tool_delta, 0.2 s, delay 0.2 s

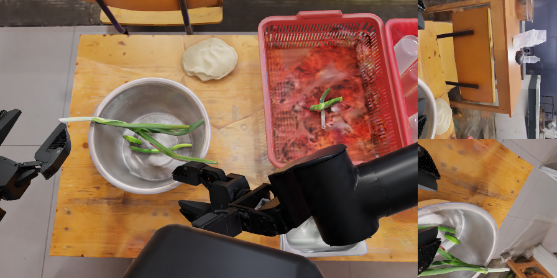R -75 707 108, -73 64 23, -17 -49 85, 47. L -315 589 232, 30 28 91, 95 -2 -30, 82. Camera 852, -2 96 29, 100 2 0

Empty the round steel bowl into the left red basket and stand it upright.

R503501507500501496501
